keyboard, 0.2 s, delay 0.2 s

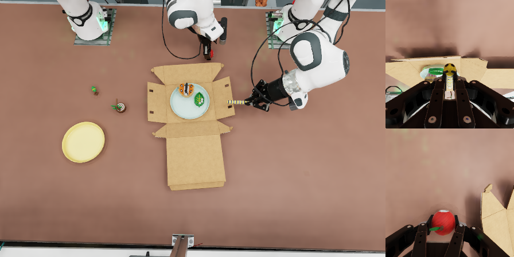R 80 906 696, 17 99 -2, -8 0 -100, 48. L 229 805 384, -60 80 2, -3 1 -100, 13. Camera 927, 0 95 32, 100 0 0

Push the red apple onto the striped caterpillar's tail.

R> a2 r19 s7 x15 L> x13
